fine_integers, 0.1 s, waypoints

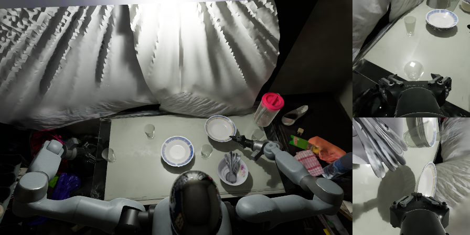R 528 -318 85, 61 61 -51, 36 37 86, 3. L 422 500 149, 29 -50 -82, -87 -50 -1, 101. Camera -107 46 1352, 54 -1 -84, -4 -100 -1
52754,-31785,8507,9340,22621,12790,292,42235,49981,14883,23709,-13711,7606,10062

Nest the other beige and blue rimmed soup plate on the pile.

54395,-26507,13374,9331,22607,12805,0,42182,50076,14833,23737,-13683,7586,10180
